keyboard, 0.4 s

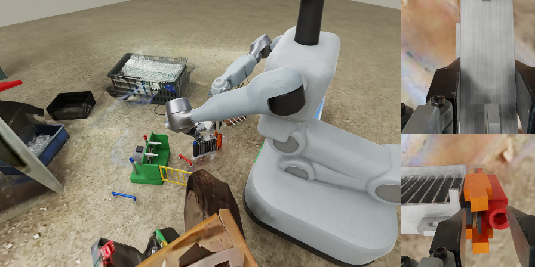R 99 915 953, -1 100 1, 92 0 39, 29. L 24 982 900, 53 82 21, 37 0 -93, 29. Camera 1090, 0 71 70, 100 0 0

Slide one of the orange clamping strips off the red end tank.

R> a3 f7 s2 e1 x1 L> x29
